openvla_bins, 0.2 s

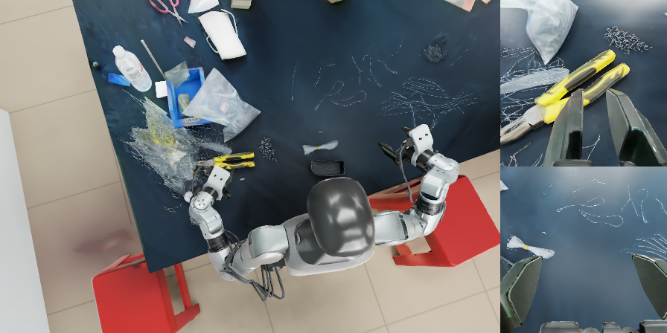R 417 -85 897, -44 -57 70, 86 -50 13, 82. L -68 13 981, 44 -60 66, 84 53 -8, 19. Camera 1041, 1 -17 -99

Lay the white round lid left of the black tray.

128 128 128 128 128 128 255 109 137 125 125 123 111 63
